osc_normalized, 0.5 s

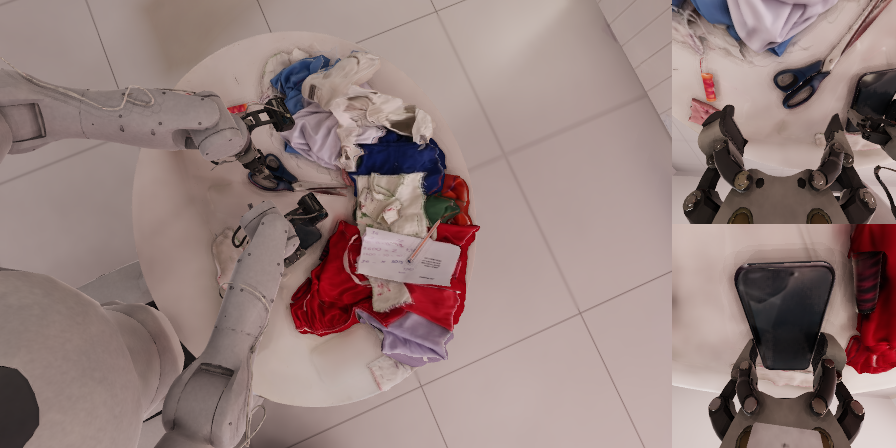R 325 108 18, 1 0 -100, 21 -98 0, 81. L 358 308 110, 17 2 -99, 6 -100 0, 110. Camera 395 -33 1107, 6 12 -99, 90 -43 0

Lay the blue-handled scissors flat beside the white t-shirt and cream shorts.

[0.005, 0.007, -0.064, -0.002, 0.012, 0.012, 0.24, -0.005, 0.002, 0.006, -0.001, -0.008, 0.030, -0.83]
